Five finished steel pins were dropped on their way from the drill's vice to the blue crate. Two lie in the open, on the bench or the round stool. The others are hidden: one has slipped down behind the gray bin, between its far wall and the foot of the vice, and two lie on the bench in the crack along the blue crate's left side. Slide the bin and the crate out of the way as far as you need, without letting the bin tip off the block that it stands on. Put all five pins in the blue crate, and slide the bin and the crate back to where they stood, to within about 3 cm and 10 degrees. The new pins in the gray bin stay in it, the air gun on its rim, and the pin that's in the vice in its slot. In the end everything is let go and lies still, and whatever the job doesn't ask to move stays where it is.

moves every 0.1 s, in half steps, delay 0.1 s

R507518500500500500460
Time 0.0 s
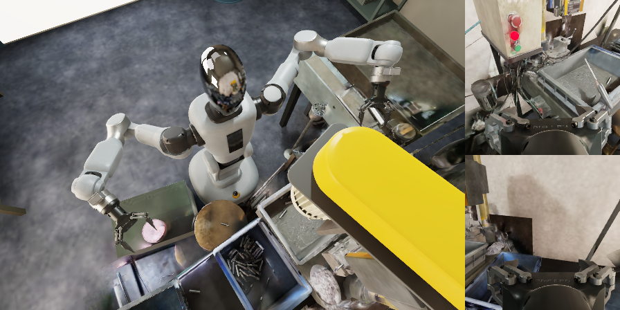C569 R424729248573524436434500425102e369749377 L656731369498558419400502504102e584715472

R517534498502500501460
R533566499503498502460e501468526
R544586500502498504462e499462530
R550612506509498505474
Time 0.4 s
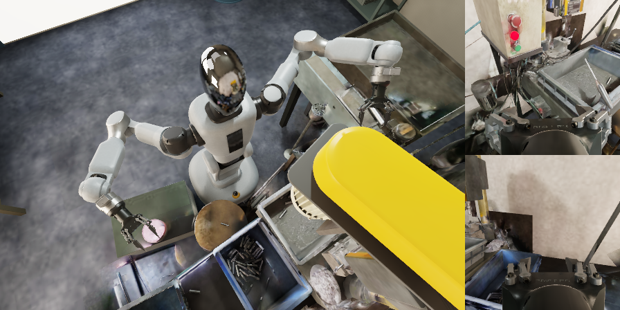C569 R428737247573525436434498425055e369747380 L656731369498558419400502504102e584715472

R554614506509498505486
R556614507510498506500
R558612508509496508500e494490494
R557612513511496509500
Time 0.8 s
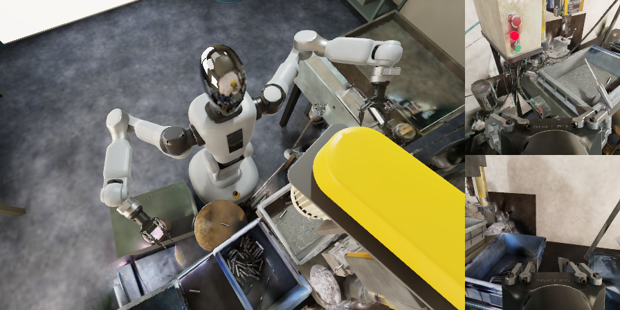C569 R438760247571532437434499425035e369745382 L656731369498558419400502504102e584715472

R556616514513496510500
R556614519512496512500
R555612521514498513500
R556610523515498514500
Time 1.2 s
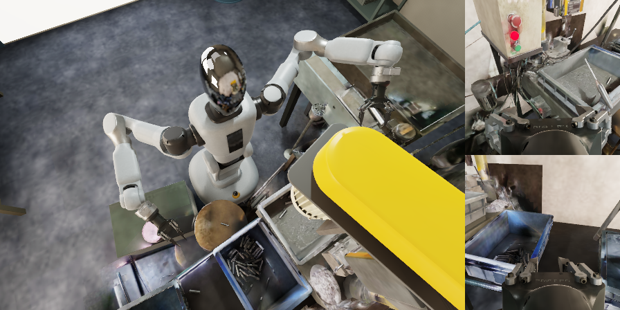C569 R448784249568543441435499424035e367743377 L656731369498558419400502504102e584715472

R556612528517496515500
R554612531518496517500
R551610535520496521500
R550608536520496521500
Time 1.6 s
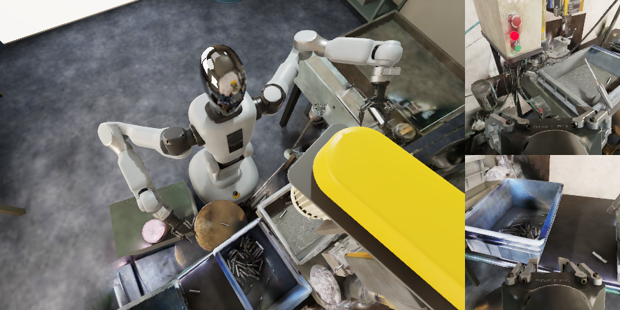C569 R457807254562558448435500424035e363743367 L656731369498558419400502504102e584715472

R549608538518496520500
R544610540517494519500e488502393
R542612539517494519500e494502383
R534616541517494519500
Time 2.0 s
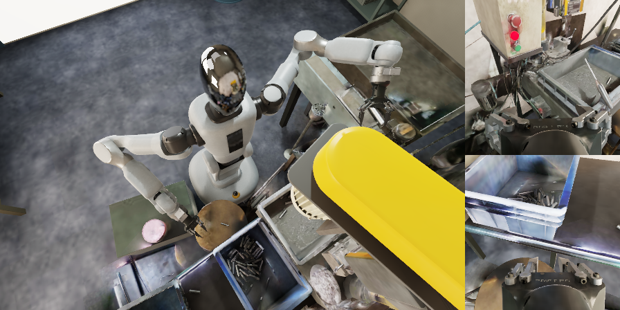C569 R466830260553573457437500423035e361746349 L656731369498558419400502504102e584715472

R533614543515492518500
R528614539511492516500e527556442
R527614537509494512500e534562457
R520618542509492512500
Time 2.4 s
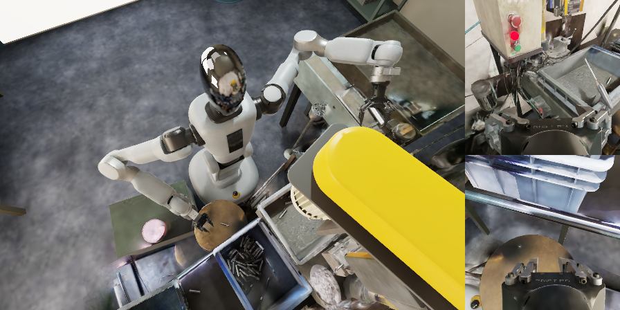C569 R472853269545583466441500420035e365755334 L656731369498558419400502504102e584715472

R519618543507492511500
R519618539507488511500
R520620537507486511500e548562477
R521620524506482513500e553560464
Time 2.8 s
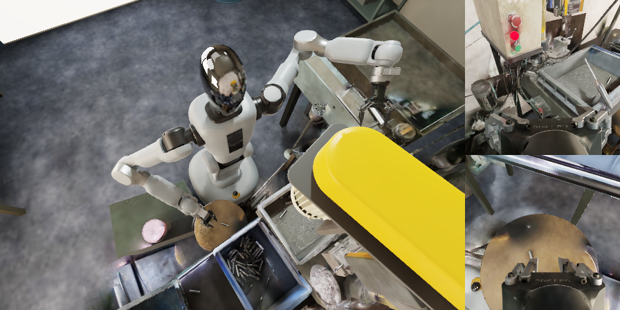C569 R476877277540588474447499415035e374768332 L656731369498558419400502504102e584715472

R523622520508478514500
R523612509508478514500
R523604504508478514500
R520584498505480512500
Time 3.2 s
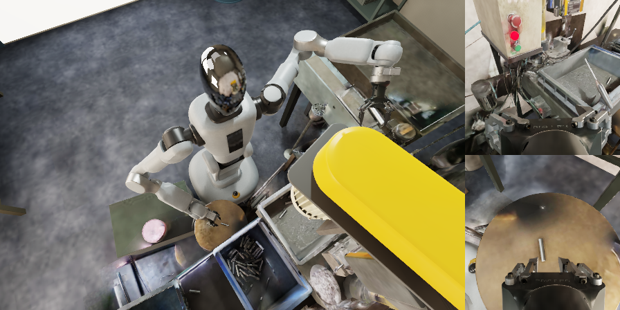C569 R481900281535592485461500408035e385780325 L656731369498558419400502504102e584715472

R516570496504484509500
R511548497503488506500
R509534496501490505500
R505516496e517502480
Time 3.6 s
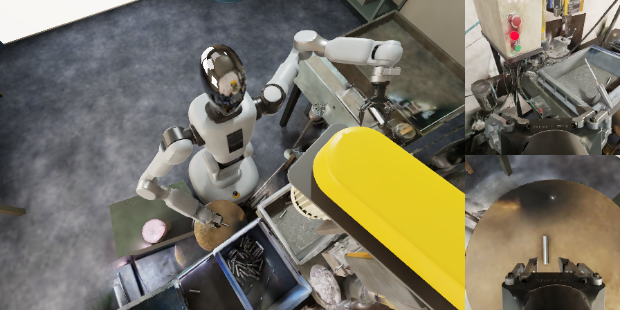C569 R484912281531595491472500404035e395786318 L656731369498558419400502504102e584715472

R504506498e506498485
hold
hold
hold
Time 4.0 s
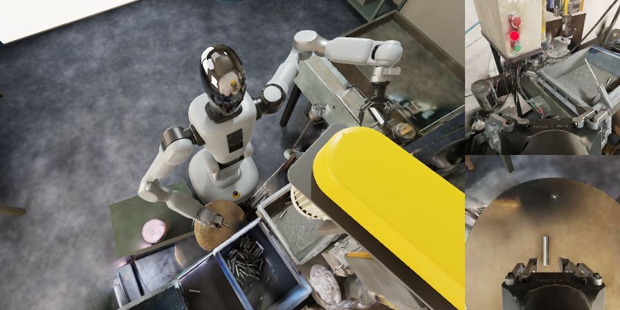C569 R484914280530595492474500404035e397786316 L656731369498558419400502504102e584715472

hold
R504502500
R506504501
R510506503
R511506502
R511506502
R509508501
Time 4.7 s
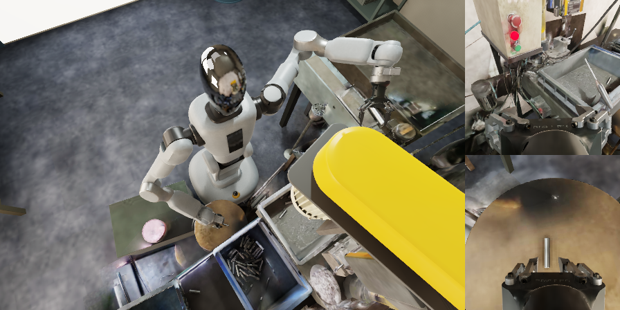C569 R486915281530595492473500404035e398787316 L656731369498558419400502504102e584715472

R507510500e509500484
R505510499e510498483
R502510497
R503510499
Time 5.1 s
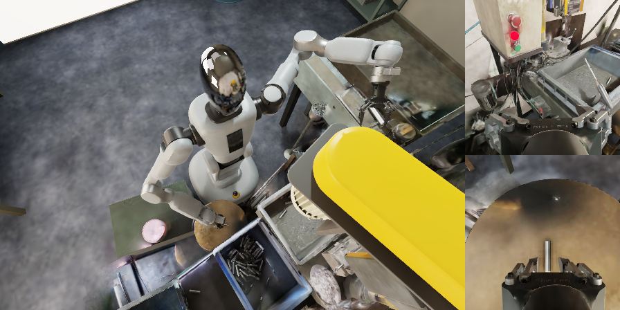C569 R487917280530595492473500404035e400788314 L656731369498558419400502504102e584715472

R505510503
R506508501
R503506499
R504504500
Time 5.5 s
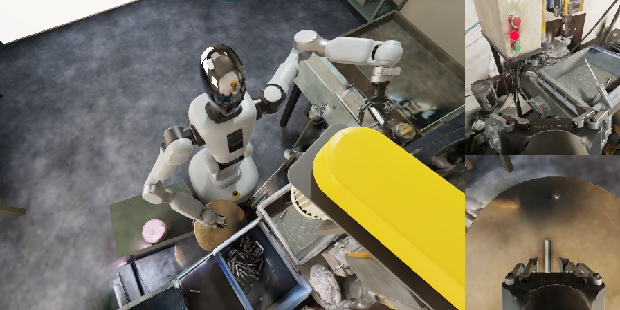C569 R487918280530595492473500404035e401788314 L656731369498558419400502504102e584715472

R503504502e505498487
R503506502e506496485
R501506498
R498508499
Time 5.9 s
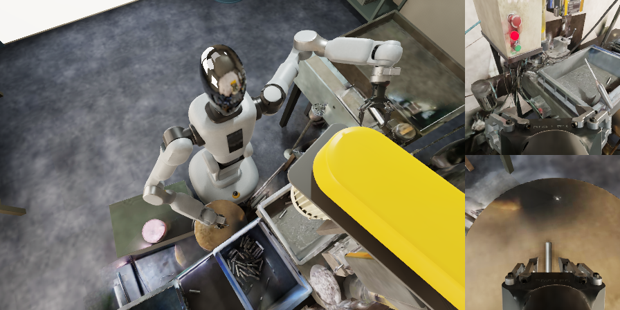C569 R488919280531595492473500404035e402788312 L656731369498558419400502504102e584715472

R497508501
R500500500
R500500500500500500500
R499498502
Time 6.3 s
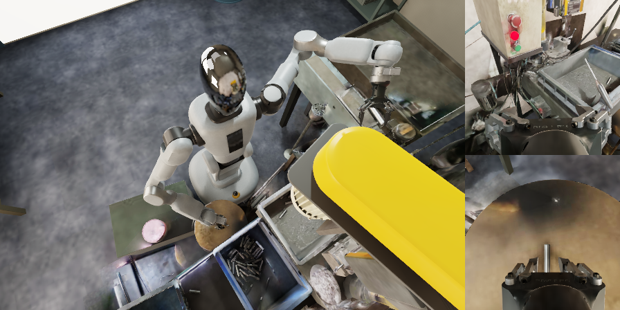C569 R489919280531595492473500404035e403788312 L656731369498558419400502504102e584715472

hold
hold
R500502504
R500502504
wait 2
R501500503500500500465
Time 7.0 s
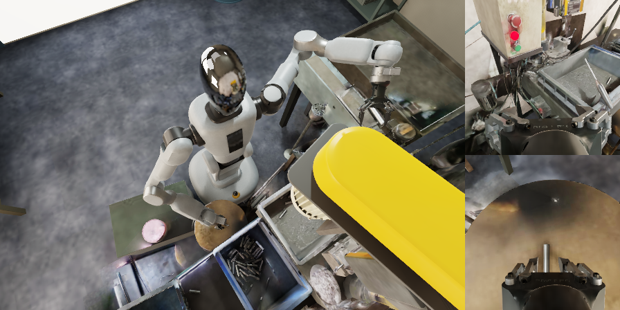C569 R489919279531595491473500404035e402788312 L656731369498558419400502504102e584715472

R501500503500500500465
R502500501500500500477
R502500501500500500490
R502500501500500500490
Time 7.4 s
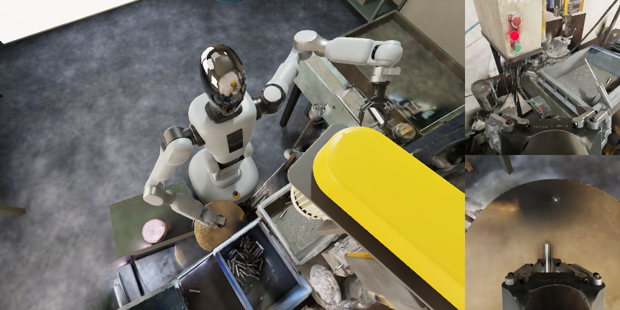C569 R489919280531595491473500404010e402788312 L656731369498558419400502504102e584715472

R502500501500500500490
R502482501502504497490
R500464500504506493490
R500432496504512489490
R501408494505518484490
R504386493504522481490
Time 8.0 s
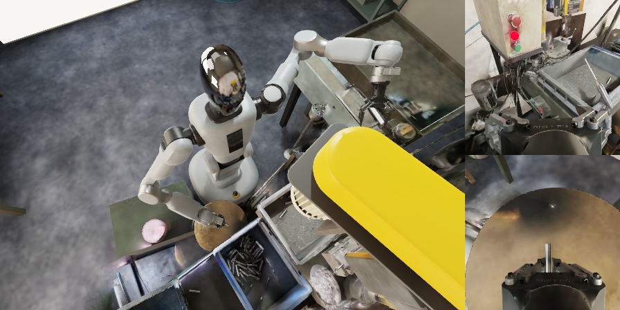C569 R489910280536593492467505406010e396784313 L656731369498558419400502504102e584715472

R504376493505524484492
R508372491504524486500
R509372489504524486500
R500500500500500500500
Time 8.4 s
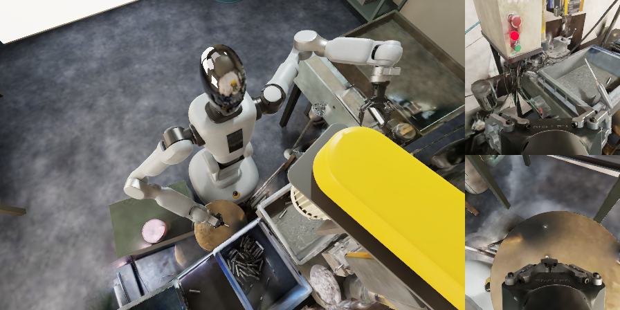C569 R489886278544589488450513414000e384776318 L656731369498558419400502504102e584715472

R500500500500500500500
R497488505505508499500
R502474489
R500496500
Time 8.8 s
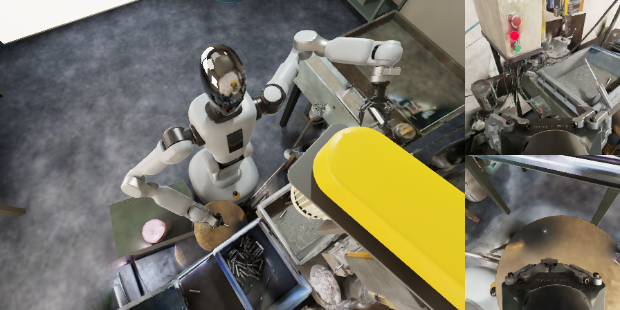C569 R489883277545588487448514416000e382774319 L656731369498558419400502504102e584715472

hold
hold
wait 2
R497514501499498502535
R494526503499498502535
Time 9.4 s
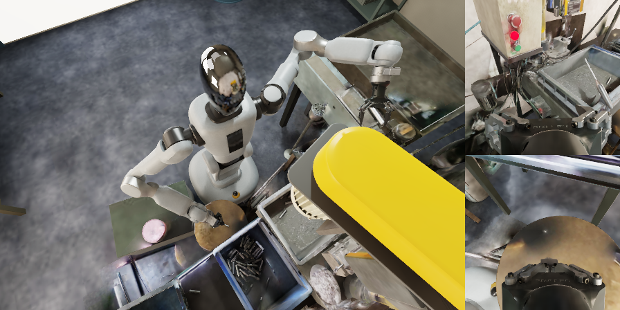C569 R489883278545589487448514415003e382774319 L656731369498558419400502504102e584715472

R488558509498494508527
R482582510496488514509e529520478
R483594513497484517500e539526472
R483596506493482519500
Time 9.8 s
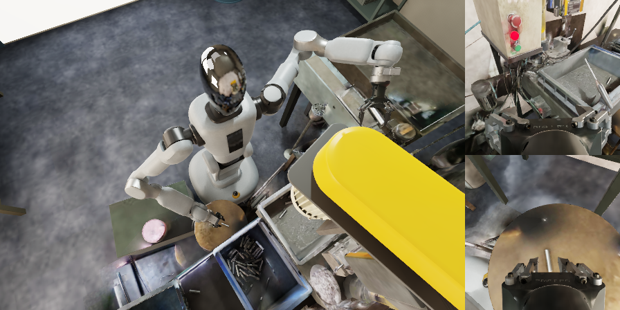C569 R486895280539591488453509412034e386778317 L656731369498558419400502504102e584715472

R493582505494486515500
R500566504497488510500
R504544498497490505500
R504530493498494503500
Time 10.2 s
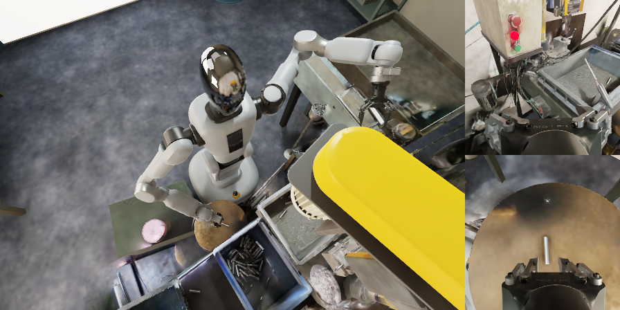C569 R484910281531594488462501408034e394783314 L656731369498558419400502504102e584715472

R505514496e512502484
R504504498e505496484
R500500496
R500500496
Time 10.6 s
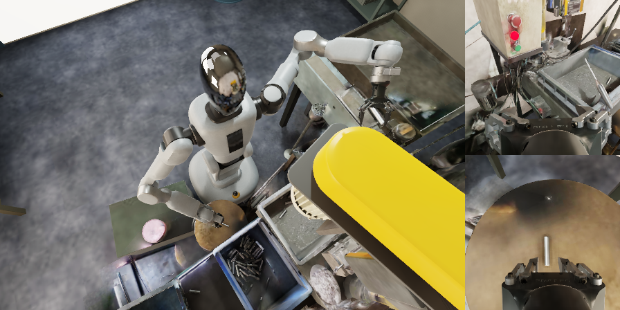C569 R485913281531595489463501407034e396784312 L656731369498558419400502504102e584715472

R502500497
hold
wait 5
R510506499
R514512499
